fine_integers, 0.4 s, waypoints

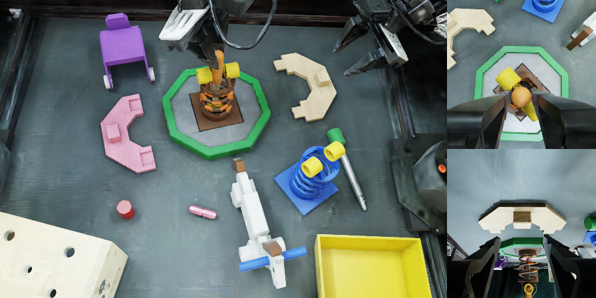R 257 -290 72, -15 62 -77, -97 -25 -1, 54. L 165 -22 180, -22 -44 -87, -89 46 -1, 19. Camera -261 -11 699, 44 -4 -90, 1 -100 5
25731,-29038,7185,-20723,16031,7335,5418,16538,-2165,17983,13874,-22952,3735,1898

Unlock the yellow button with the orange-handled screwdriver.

25730,-29015,7159,-20743,16018,7346,5366,16298,-1818,17187,13854,-22953,3588,0
